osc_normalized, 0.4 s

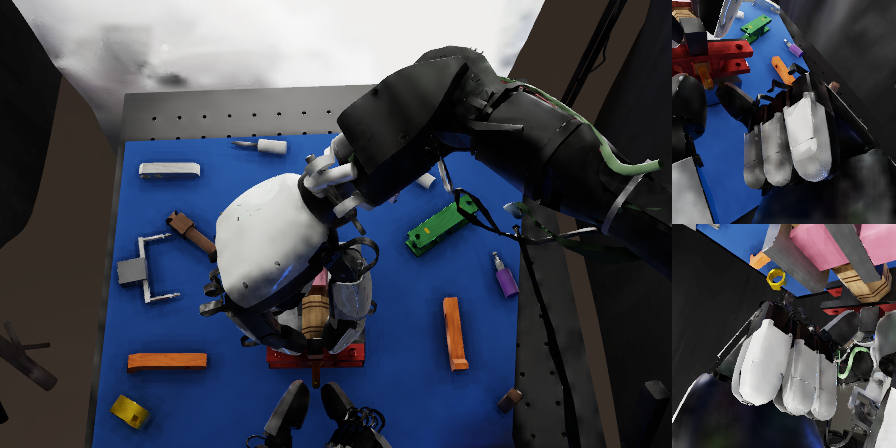R 351 32 119, -82 -13 -56, 2 -98 19, 11, tips 47 92 64, 49 54 69, 27 75 4, 40 74 -11, 54 71 -26. L 317 32 90, 86 25 -43, 11 -94 -33, 13, tips 31 -94 69, 28 -57 72, 13 -73 13, 26 -76 -3, 41 -77 -15. Camera 174 17 684, 46 -1 -89, -2 -100 0

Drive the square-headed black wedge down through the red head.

[-0.001, 0.006, 0.008, 0.014, 0.005, -0.004, 0.47, -0.001, 0.019, 0.006, 0.001, -0.006, 0.002, 0.000, 0.000, 0.000, 0.000, 0.000, 0.000, 0.000, 0.000, 0.000, 0.000, 0.000, 0.000, 0.000, 0.000, 0.000, 0.77, 0.000, 0.000, 0.000, 0.000, 0.000, 0.000, 0.000, 0.000, 0.000, 0.000, 0.000, 0.000, 0.000, 0.000, 0.000]
